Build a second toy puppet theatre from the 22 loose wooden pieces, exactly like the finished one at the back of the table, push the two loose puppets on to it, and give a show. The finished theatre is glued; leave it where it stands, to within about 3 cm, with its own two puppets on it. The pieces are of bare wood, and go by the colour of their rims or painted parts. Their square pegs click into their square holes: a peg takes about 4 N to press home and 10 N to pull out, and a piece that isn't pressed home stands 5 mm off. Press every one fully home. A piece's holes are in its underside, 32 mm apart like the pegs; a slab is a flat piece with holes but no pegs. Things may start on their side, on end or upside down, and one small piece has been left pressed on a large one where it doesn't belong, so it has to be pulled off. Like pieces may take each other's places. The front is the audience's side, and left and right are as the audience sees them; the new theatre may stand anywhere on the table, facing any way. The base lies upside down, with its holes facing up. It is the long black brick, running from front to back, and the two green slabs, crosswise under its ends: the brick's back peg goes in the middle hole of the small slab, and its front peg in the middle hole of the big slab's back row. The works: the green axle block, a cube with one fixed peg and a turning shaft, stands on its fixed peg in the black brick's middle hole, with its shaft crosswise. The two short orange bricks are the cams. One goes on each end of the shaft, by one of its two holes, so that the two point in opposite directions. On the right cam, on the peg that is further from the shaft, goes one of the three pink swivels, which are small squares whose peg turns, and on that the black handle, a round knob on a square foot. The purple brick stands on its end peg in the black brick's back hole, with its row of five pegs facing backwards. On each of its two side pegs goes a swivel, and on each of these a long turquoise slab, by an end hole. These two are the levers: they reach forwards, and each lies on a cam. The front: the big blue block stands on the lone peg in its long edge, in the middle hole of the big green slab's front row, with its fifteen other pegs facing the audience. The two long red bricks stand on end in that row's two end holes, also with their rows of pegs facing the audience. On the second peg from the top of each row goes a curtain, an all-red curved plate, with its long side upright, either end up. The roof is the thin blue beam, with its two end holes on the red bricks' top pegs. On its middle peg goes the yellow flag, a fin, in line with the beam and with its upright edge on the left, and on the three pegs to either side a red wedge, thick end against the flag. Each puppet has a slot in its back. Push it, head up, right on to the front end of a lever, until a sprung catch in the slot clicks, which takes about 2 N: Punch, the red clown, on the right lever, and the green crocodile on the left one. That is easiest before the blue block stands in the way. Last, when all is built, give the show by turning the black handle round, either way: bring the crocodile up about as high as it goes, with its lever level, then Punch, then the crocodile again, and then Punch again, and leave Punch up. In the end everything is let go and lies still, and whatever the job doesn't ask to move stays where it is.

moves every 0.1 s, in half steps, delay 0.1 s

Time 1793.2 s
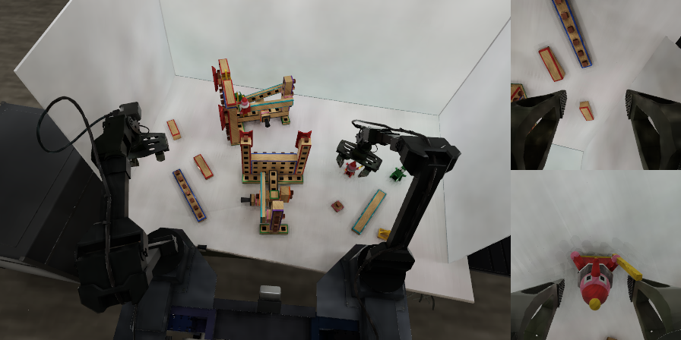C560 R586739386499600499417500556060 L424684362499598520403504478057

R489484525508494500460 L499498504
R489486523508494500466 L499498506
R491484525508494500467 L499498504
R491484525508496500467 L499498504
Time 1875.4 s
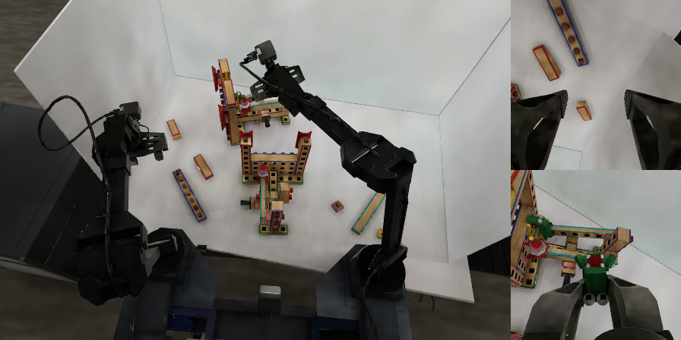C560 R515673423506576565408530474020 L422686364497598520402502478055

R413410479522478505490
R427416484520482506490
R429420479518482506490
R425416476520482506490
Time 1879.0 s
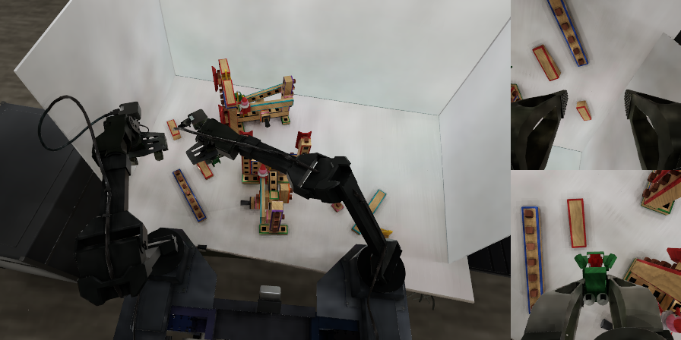C560 R467708378496598522413507451020 L422686364497598520402502478055

R482524467479506507490
R486528466481506505490
R484522467482504504490
R482514475487502505490
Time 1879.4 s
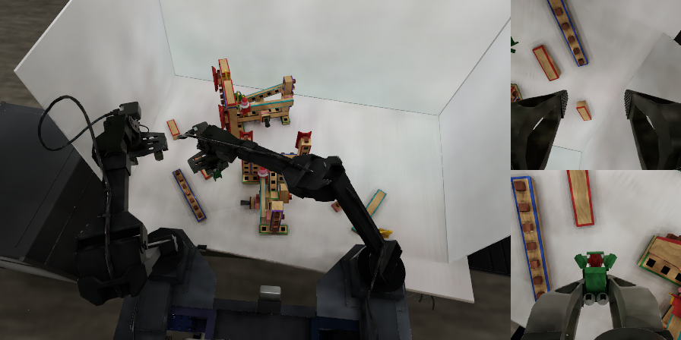C560 R468718371498600507410501456020 L422686364497598520402502478055

R481494490496500507490
R481492496500500508490
R480492503502498510490
R478492503504498509490
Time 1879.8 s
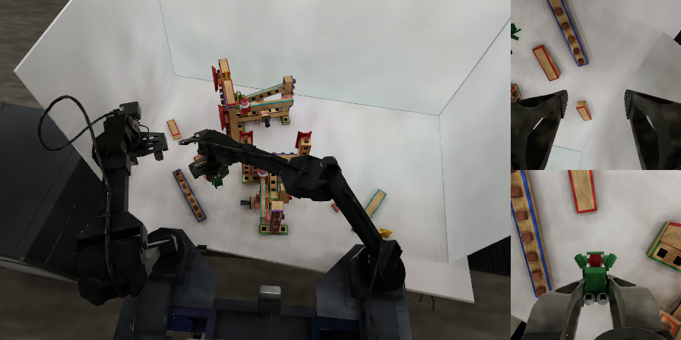C560 R468724368500600500409500458020 L422686364497598520402502478055

R479490505504498509490
R479488505504498509490
R481486505504498509490
R479486505504496509490
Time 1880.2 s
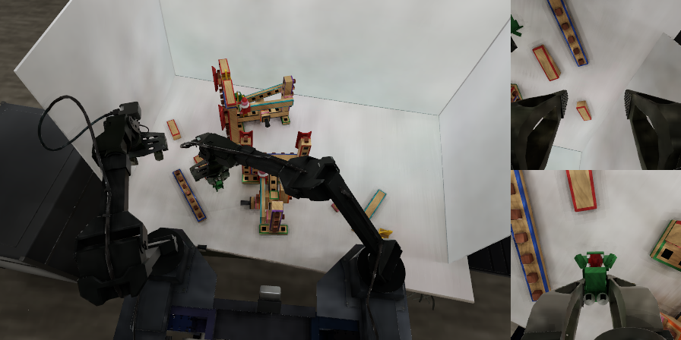C560 R468727368500600499409500458020 L422686364497598520402502478055

R479486507504496509490
R479478507506496509490
R479476507504498509490
R477472507507496511490
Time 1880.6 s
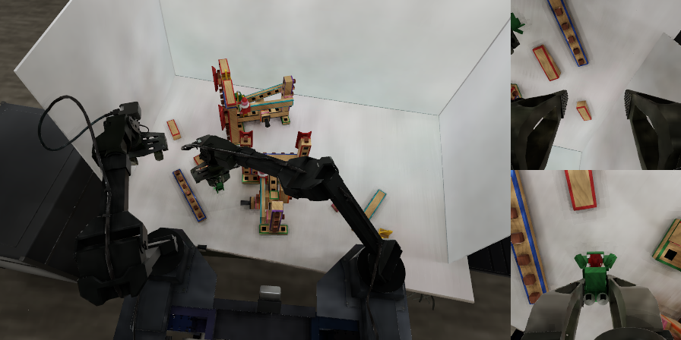C560 R469730367500600499409500458020 L422686364497598520402502478055

R475468508507496511490
R477468507506496509490
R475464508506496509490
R477466507504498509490
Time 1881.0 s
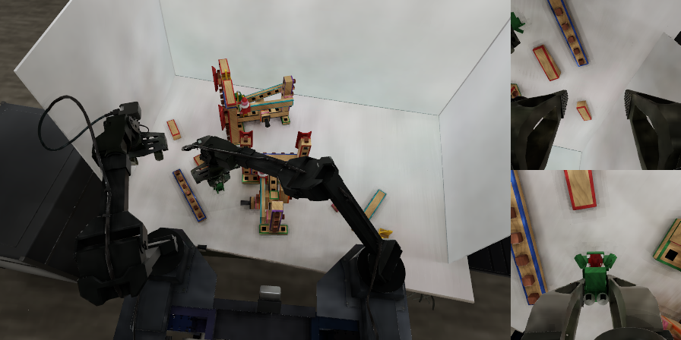C560 R469730367500600499409500458020 L422686364497598520402502478055

R473466508507496511490
R474466510507496511490
R474466510507496511490
R476466510507496511490
R476464510507496511490
R474464510507496511490
R476464510507498511490
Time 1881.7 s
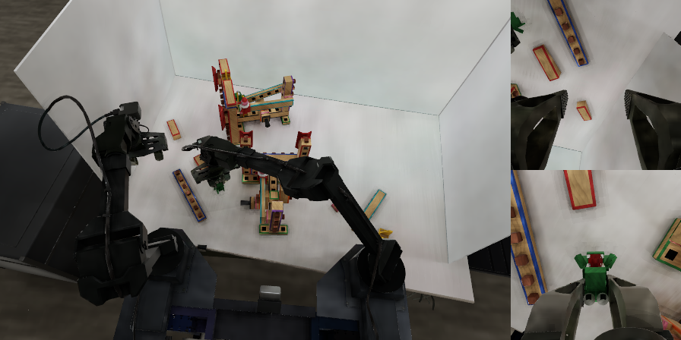C560 R469730367500600499409500458020 L422686364497598520402502478055

R475466508505496511490
R477466507506496509490
R475466508506496509490
R477466507506496509490
R473466508507496511490
R473466508507496511490
R473464508507496511490
R474464510507496511490
R476466510507496511490
R473464508507496511490
R476464510507496511490
R475466508505496511490
R478466509504496509490
R469472501507494511490
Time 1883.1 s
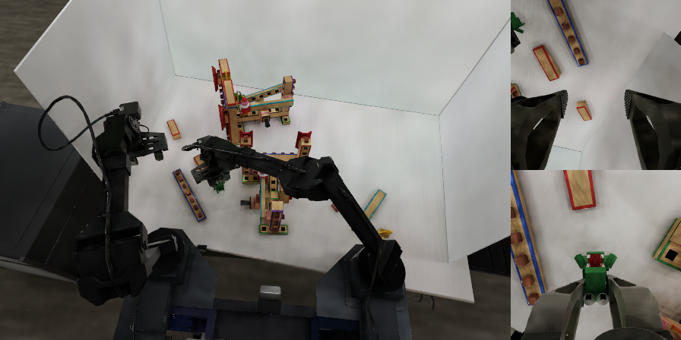C560 R469730367500600499409500459020 L422686364497598520402502478055

R464478494508492508490
R464478494508492508490
R463482490508492508490
R461480491507492511490
R463482492507492511490
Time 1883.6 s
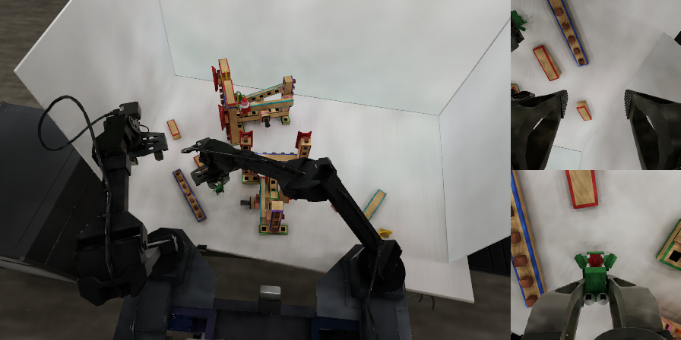C560 R468732366501600500409500458020 L422686364497598520402502478055

R466480494506492509490
R470480497506494509490
R469478497506494509490
R471480501506494509490
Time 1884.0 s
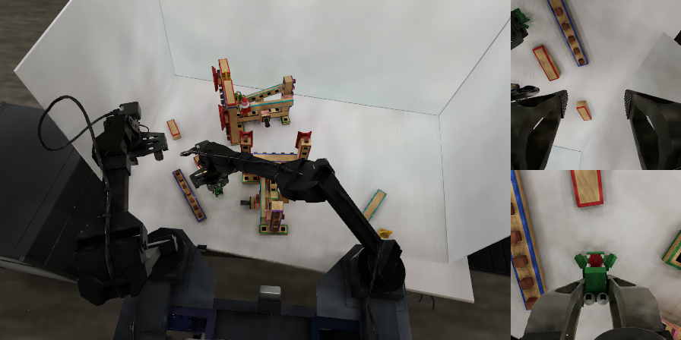C560 R467734366501600500410500457020 L422686364497598520402502478055

R471476499506494509490
R471470499505494511490
R469472497504494509490
R469468499506494509490
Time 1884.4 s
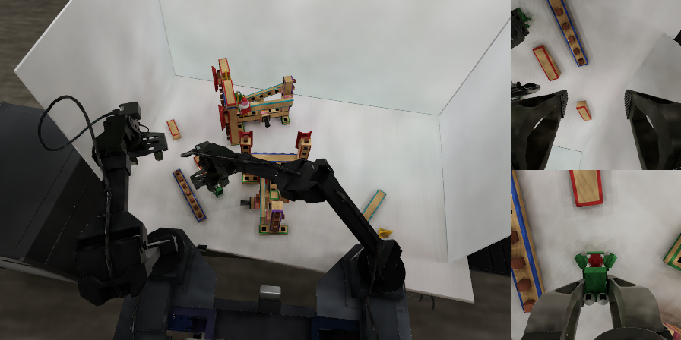C560 R468736366501600500410501457020 L422686364497598520402502478055

R467466499507494511490
R467466499505494511490
R467466499507494511490
R469466501507494511490
R469466499507494511490
R469468497505494511490
R469466499505494511490
R469466499506494509490
R467466499507494511490
R469466501507494511525
R469468499504494509525
R469466499505494511519
R467466499507494511500
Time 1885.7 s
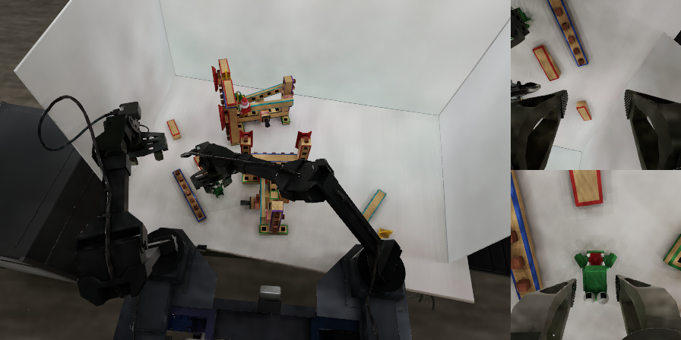C560 R468736366501600500410501457041 L422686364497598520402502478055

R467464499507494511500
R467464501507494511500
R469466499504494509500
R469464499505494511500
R469466499507494511500
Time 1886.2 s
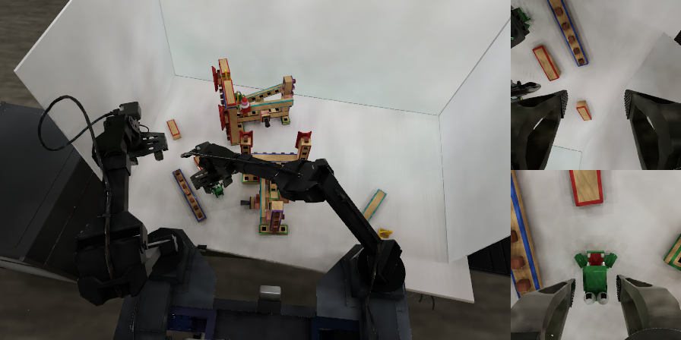C560 R468736366501600500410501457043 L422686364497598520402502478055

R464434502507494513500
R460402505508494515500
R460376503509494514500
R457354508510494516500
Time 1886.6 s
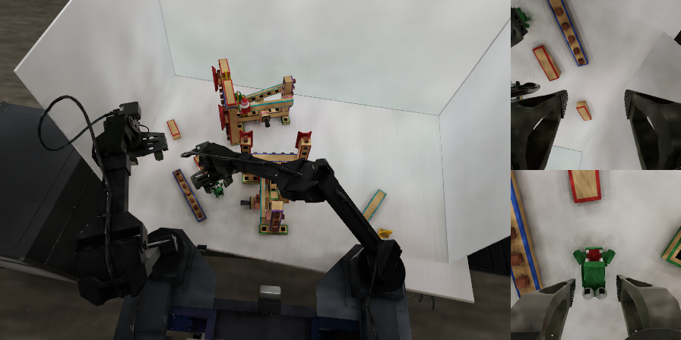C560 R468734365502600499410502457043 L422686364497598520402502478055

R462334511510496516519
R468322512509496514519
R469358507510496516510
R499362523510504516500
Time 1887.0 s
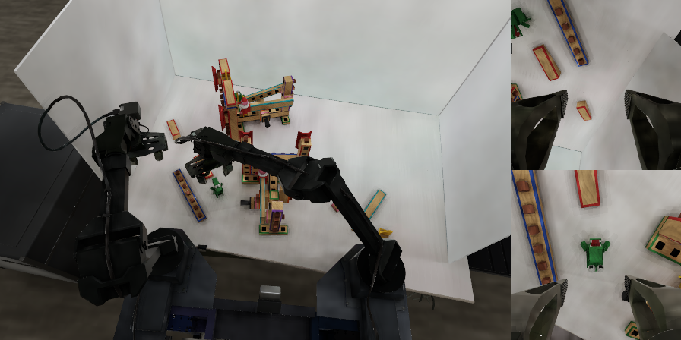C560 R467716366502600499410502457060 L422686364497598520402502478055

R523360536509512514500
R541364546508520515500
R551386550508524515500
R554402545509522512500
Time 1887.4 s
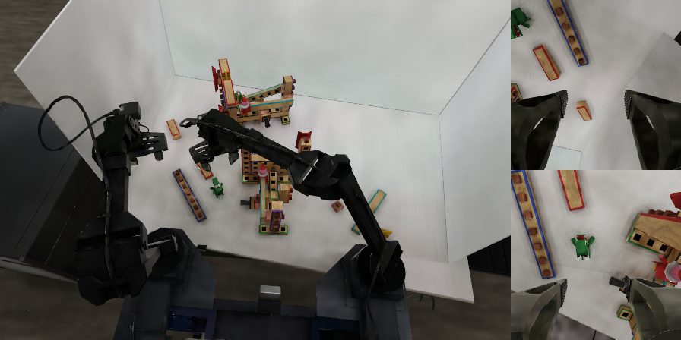C560 R474703371502600499406501466061 L422686364498598520402502478055

R529422528509512512500
R529428520507512513500
R538428520507514513500
R552422529509520512500
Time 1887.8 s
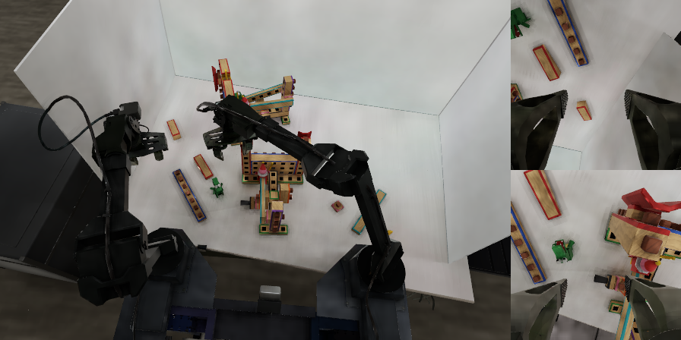C560 R483697375501600499403501477061 L422686364498598520402502478055

R537430526511514512500
R538434524509516512500
R546438520509518510500
R557434524511522510500
